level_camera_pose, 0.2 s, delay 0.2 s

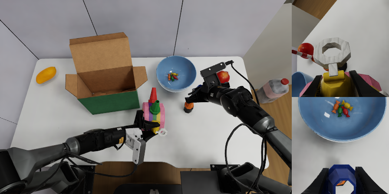R 182 636 310, -21 81 55, 93 -1 36, 27. L 13 667 165, 88 40 25, -11 69 -71, 28. Camera 862, -3 91 41, 100 4 0
R545659328479581555593499536027 L503667291588540525489569429028

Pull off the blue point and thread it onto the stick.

R545659328479581555593499536000 L502667289592539502472570434000
